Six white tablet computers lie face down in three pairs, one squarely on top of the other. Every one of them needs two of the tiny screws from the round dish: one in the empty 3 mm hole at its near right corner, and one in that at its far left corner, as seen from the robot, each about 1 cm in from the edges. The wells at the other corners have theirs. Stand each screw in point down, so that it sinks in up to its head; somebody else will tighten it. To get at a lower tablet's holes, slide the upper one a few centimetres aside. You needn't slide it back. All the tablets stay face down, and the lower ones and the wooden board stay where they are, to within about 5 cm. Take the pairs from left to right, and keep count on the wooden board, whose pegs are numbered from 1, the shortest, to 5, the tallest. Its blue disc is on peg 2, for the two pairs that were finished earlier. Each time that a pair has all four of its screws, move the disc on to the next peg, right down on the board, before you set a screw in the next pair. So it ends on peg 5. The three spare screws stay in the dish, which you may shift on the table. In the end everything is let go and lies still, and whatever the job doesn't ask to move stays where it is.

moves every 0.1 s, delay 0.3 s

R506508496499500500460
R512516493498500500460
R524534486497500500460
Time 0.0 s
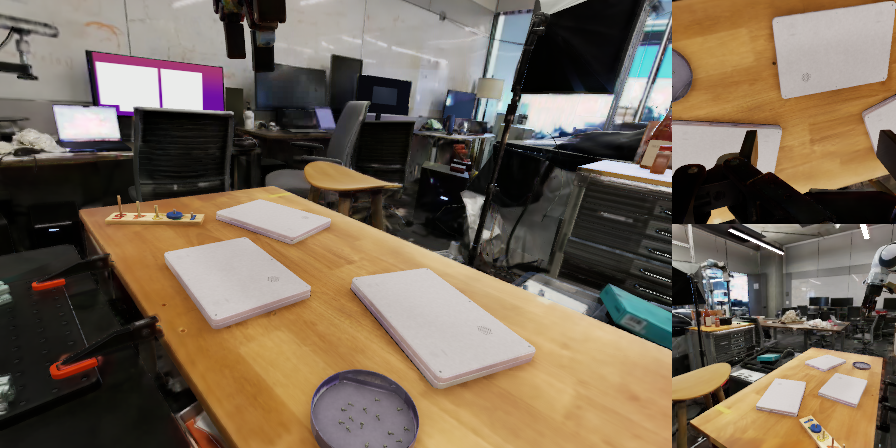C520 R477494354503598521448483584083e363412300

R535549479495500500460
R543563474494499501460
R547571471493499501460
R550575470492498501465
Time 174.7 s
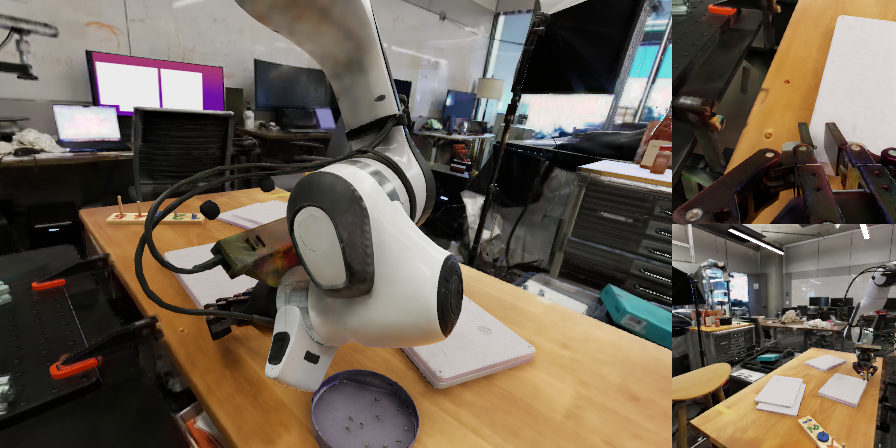C520 R463573355426543551556500583022e456440334

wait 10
R500495500
R500490500
R500485500
R501481500
R509475493496502495478
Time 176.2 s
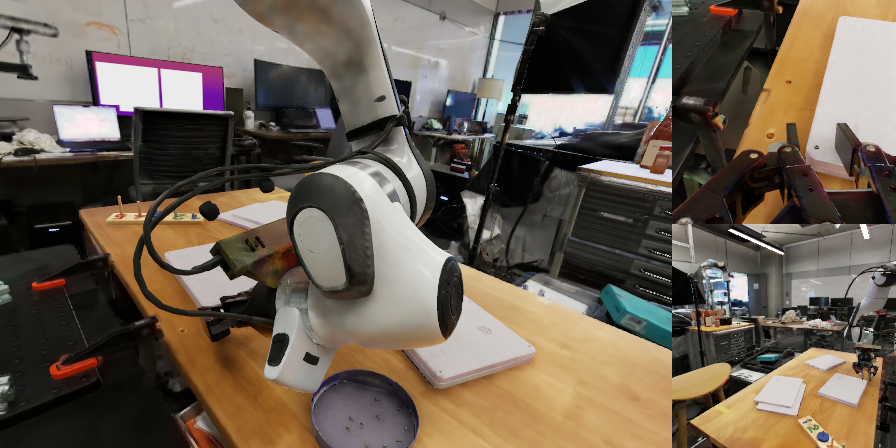C520 R463573355425543551556500583029e455439333

R517470486492504490478
R530473474486507483481
R540479466481509477491
R547489461476511473500
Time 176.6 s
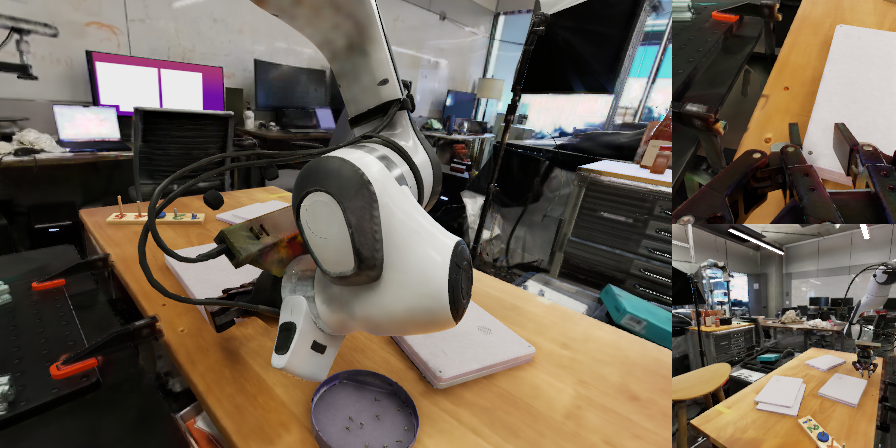C520 R466568353426545550556498583017e452435333

R550496460474512471500
R551503460472512471500
R551508459471512471500
R551512459471512472500
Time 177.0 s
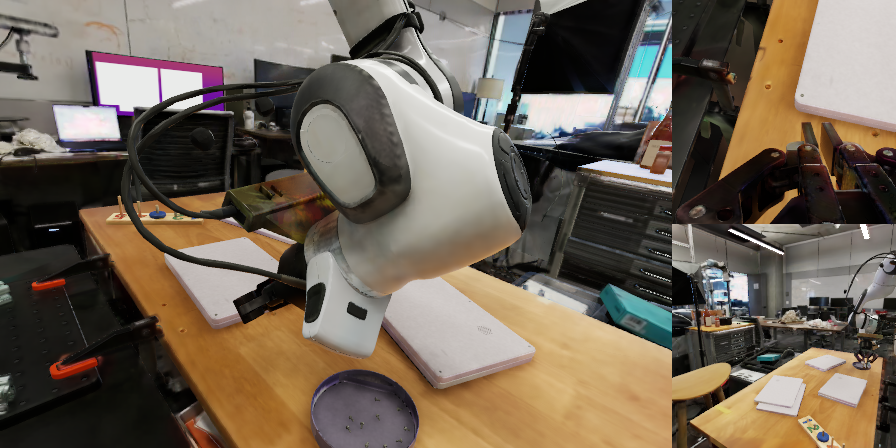C520 R483564341446571545562498578007e444426331

R551515458471512472500
R547517461473512475500
R542518464474511478500
R532519471479509484500
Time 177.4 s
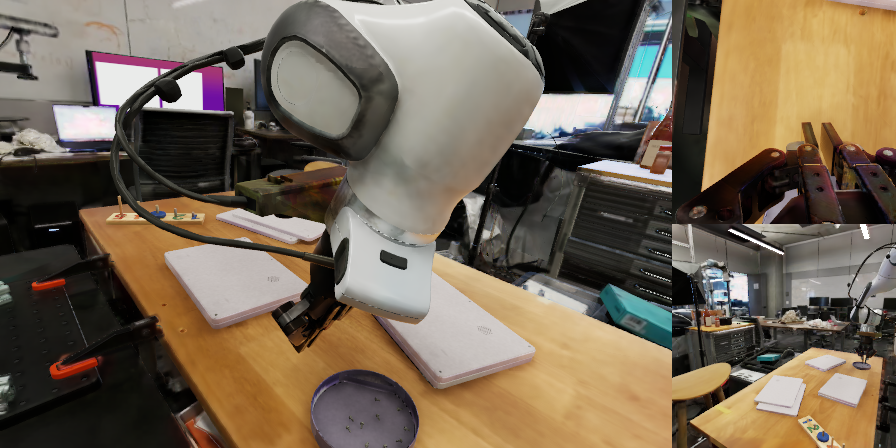C520 R501567327475594525570499572007e438421333

R525521476483508488500
R514518484489506492500
R507512489493504496500
R503507493496503497500
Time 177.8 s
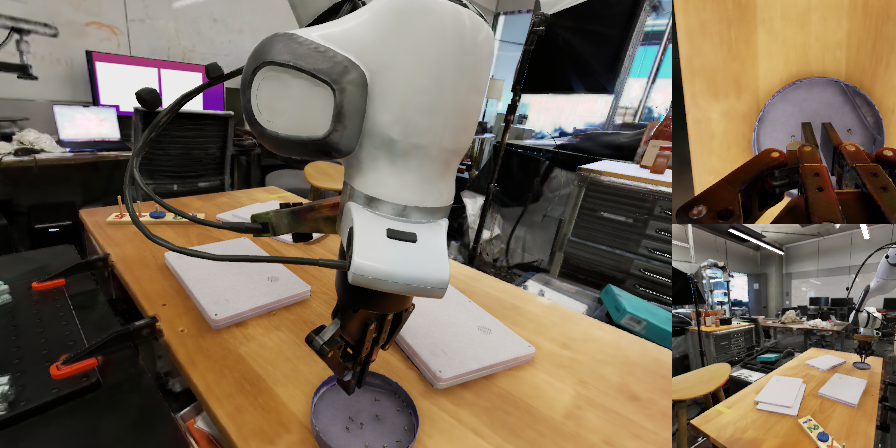C520 R513571319495600506575499566007e438421336

R503502495497503498500
R503501497497503498500
R502501497498503498500
R501502498498502499500
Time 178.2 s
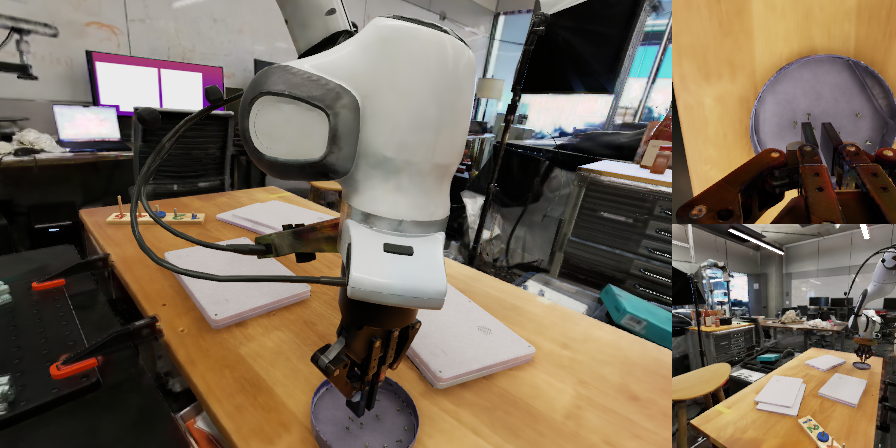C520 R514574317498600502576500565007e440424338

R499502499
R498502499
R498502500
hold
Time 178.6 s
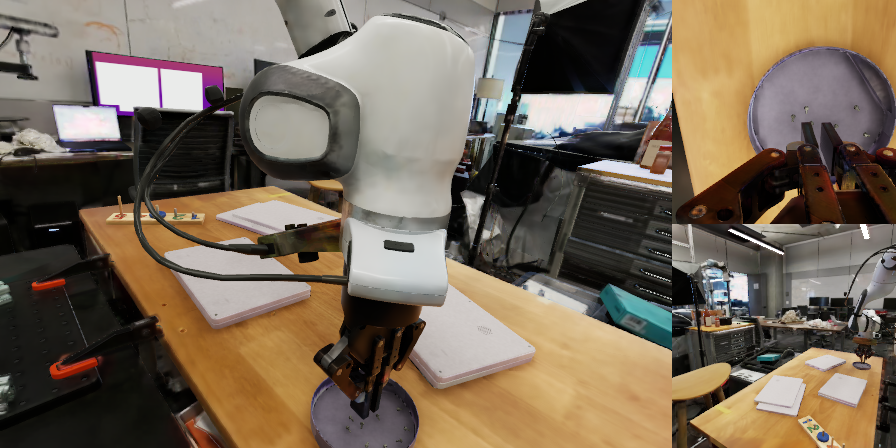C520 R515574316499600500577500564007e440424339

hold
hold
hold
hold
